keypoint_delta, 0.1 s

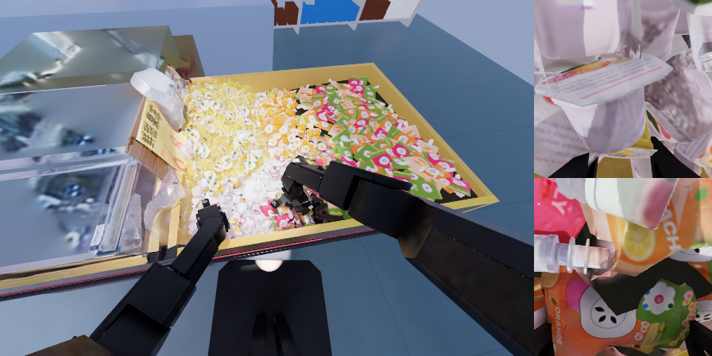R 139 698 283, 27 96 -6, -42 17 89, 87. L -194 679 146, -13 99 -9, 89 16 44, 37. Base. Camera 747, 1 87 50, 100 -1 0

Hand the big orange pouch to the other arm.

R500497500503500507506498496 L501496498496499497503501504 B500500500
